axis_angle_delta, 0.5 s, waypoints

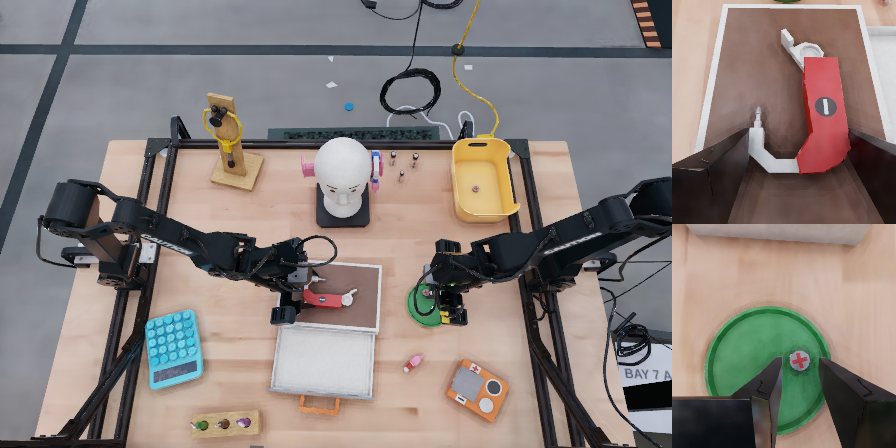R -25 -214 29, 1 43 -90, 100 -1 0, 26. L -35 51 59, -5 -64 -77, -100 7 1, 64. Camera -308 -17 1031, 40 2 -91, 1 -100 -1

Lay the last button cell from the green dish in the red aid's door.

right position: 0.0 0.5 -1.0; rotation: 0.02 0.21 -0.98 0.1; gripper: 2.7
left position: 0.0 0.0 0.0; gripper: 2.4
